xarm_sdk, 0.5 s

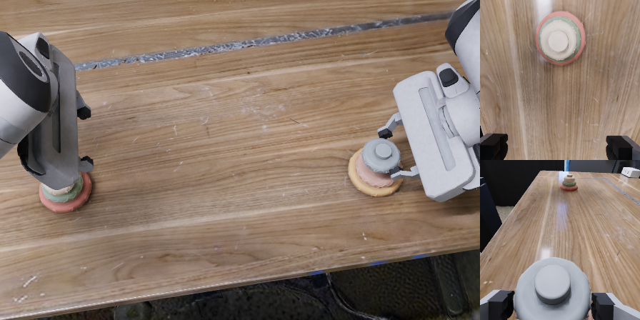R 440 -273 80, 5 74 -67, 100 -4 2, 59. L 504 191 155, -1 -37 -93, 100 1 -1, 77. Camera 83 34 797, 47 -8 -88, -17 -99 0
right.set_servo_cartesian([440.0, -272.8, 80.3, 178.1, -48.2, 89.1])
right.set_gripper_position(648)
left.set_servo_cartesian([504.2, 191.1, 154.5, -179.3, 21.6, 90.8])
left.set_gripper_position(838)

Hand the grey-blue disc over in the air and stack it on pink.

right.set_servo_cartesian([446.4, -280.2, 64.1, 180.1, -48.3, 89.8])
right.set_gripper_position(589)
left.set_servo_cartesian([500.8, 196.6, 165.7, -179.8, 21.7, 90.0])
left.set_gripper_position(849)
